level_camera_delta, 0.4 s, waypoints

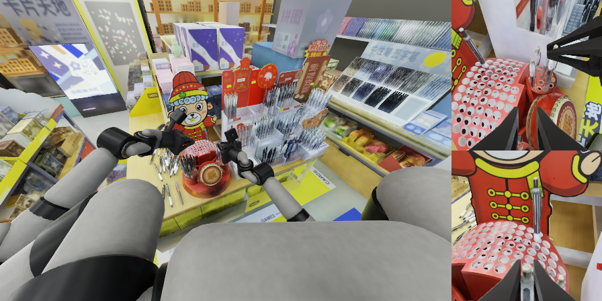R -20 437 475, -64 18 75, 76 0 65, 9. L -131 373 424, 59 56 58, 70 0 -72, 14. Base. Camera 676, 1 71 71, 100 -2 0

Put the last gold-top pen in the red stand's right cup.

R500510500498501498491 L500500500500499500501 B500500500
